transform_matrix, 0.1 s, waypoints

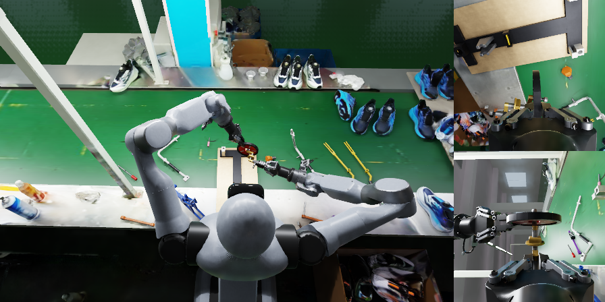R 430 -71 267, 37 93 -2, -1 -1 -100, 10. L 506 -20 303, -9 -50 -86, 99 -17 -1, 12. Camera -192 33 1330, 54 2 -84, 3 -100 -1
right matrix: 0.930 -0.008 0.367 0.430 -0.367 -0.014 0.930 -0.071 -0.002 -1.000 -0.016 0.267; gripper: 0.010
left matrix: 0.143 0.986 -0.092 0.506 0.850 -0.169 -0.499 -0.020 -0.507 -0.007 -0.862 0.303; gripper: 0.012

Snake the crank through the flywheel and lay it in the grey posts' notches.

right matrix: 0.918 -0.017 0.396 0.427 -0.397 -0.008 0.918 -0.068 -0.013 -1.000 -0.014 0.267; gripper: 0.000
left matrix: 0.107 0.991 -0.080 0.502 0.853 -0.133 -0.505 -0.020 -0.511 -0.015 -0.859 0.303; gripper: 0.000
